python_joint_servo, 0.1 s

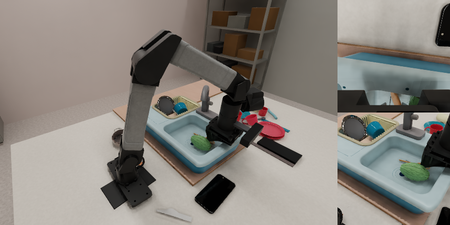R joints -22 104 75 -58 -9 60, 317 -61 78, 10 13 -99, -98 -13 -12, 27. Camera -133 -405 508, 51 69 -51, 80 -59 0
arm.servo_j([-0.391, 1.815, 1.309, -1.017, -0.159, 1.041])
arm.gripper.move(0.027)

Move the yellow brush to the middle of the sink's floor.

arm.servo_j([-0.392, 1.798, 1.348, -1.098, -0.139, 1.041])
